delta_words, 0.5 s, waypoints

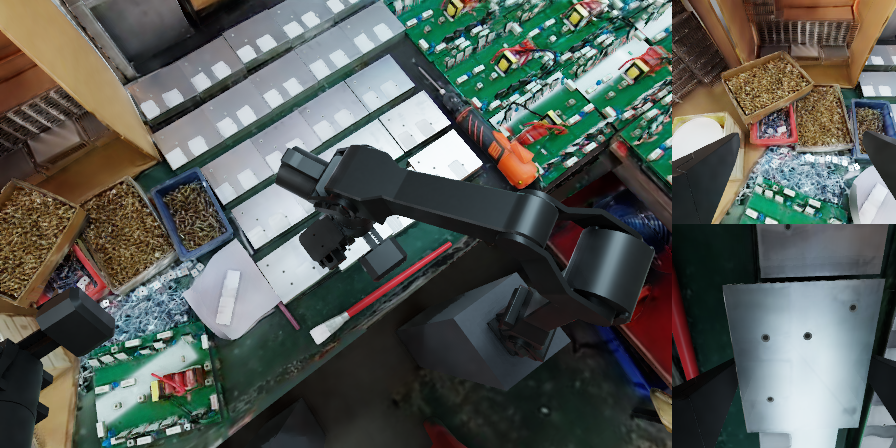R 27 690 179, 2 100 2, -59 -1 81, 81. L -342 475 22, -44 66 61, 82 1 58, 86. Camera 747, 0 96 27, 100 0 0

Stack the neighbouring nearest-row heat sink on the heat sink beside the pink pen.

R left 91 up 2 near 45 tipaway 0 close 11
